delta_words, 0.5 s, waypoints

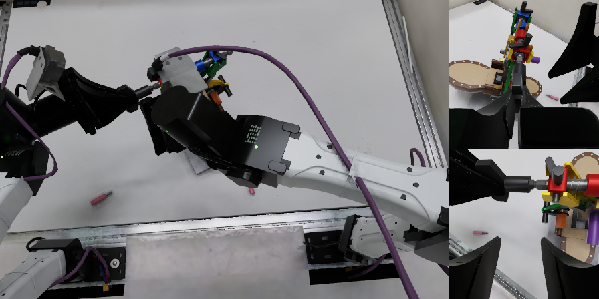R -117 558 253, -59 50 63, 80 23 56, 50. L -184 547 295, 88 0 47, 45 -32 -84, 9. Camera 804, -1 94 33, 100 1 0

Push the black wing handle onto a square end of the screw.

R tipaway 0 open 1 L right 3 away 4 cw 1 close 9
